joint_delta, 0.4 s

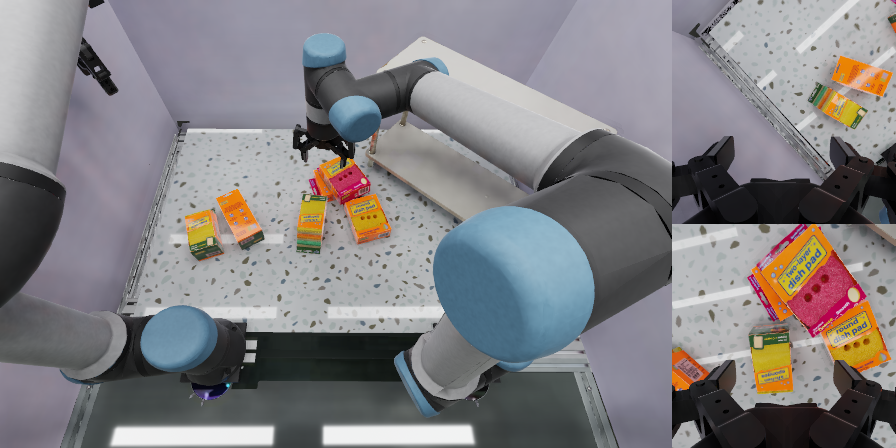R joints -155 -82 101 -109 -88 36, 420 42 219, -2 3 -100, -19 -98 -2, 85. L joints -173 -91 81 -81 -91 48, 463 491 417, 1 -1 -100, -66 -75 0, 85. Camera -104 15 852, 48 0 -88, 0 -100 0

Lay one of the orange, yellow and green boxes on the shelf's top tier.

R584537628332482534501
